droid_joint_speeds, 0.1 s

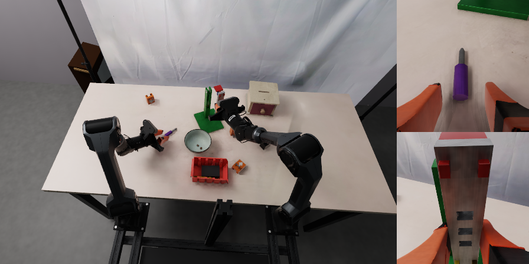R joints 33 107 -55 19 -28 -14, 448 -49 183, 87 36 -35, 39 -92 0, 28. L joints 13 123 -38 70 -56 -13, 374 216 29, 58 -65 -49, -74 -67 2, 42. Camera -193 48 943, 54 0 -84, 2 -100 2

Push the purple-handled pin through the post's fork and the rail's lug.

[0.00, 0.00, 0.00, 0.00, 0.00, 0.00, 1.00, -0.07, 0.07, -0.04, -0.09, 0.00, 0.04, 0.58]
